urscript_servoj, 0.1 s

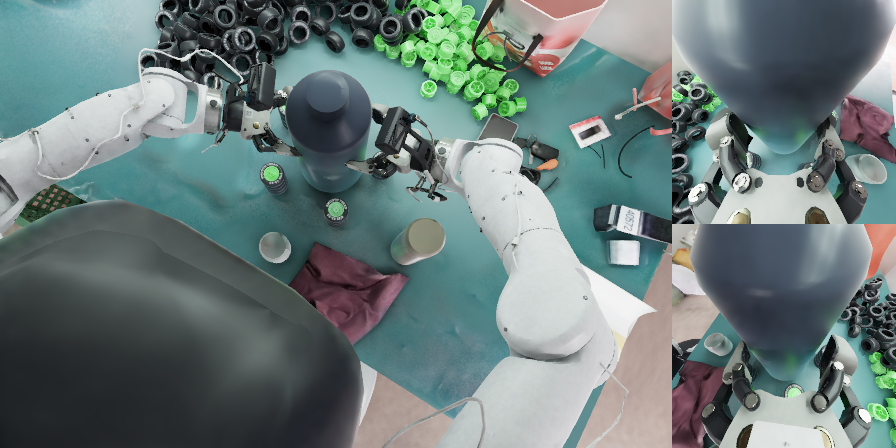R joints 4 -79 -54 -52 -23 -43 -51, 460 53 214, -13 95 -27, 99 13 0, 103. L joints 70 -39 -54 -93 53 -38 5, 430 146 211, 43 -86 -27, -90 -45 1, 94. Camera 195 -55 1007, 13 8 -99, 50 -87 0
servoj([0.0691, -1.3824, -0.9438, -0.9134, -0.4091, -0.7530, -0.8893]) # right
rq_move(37) # right
servoj([1.2252, -0.6833, -0.9436, -1.6219, 0.9169, -0.6566, 0.0821]) # left
rq_move(56) # left

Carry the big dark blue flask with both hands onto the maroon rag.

servoj([0.1242, -1.3735, -0.9260, -0.9812, -0.3783, -0.7516, -0.8759]) # right
rq_move(49) # right
servoj([1.2210, -0.6569, -0.9705, -1.6813, 0.8650, -0.6479, 0.0673]) # left
rq_move(64) # left
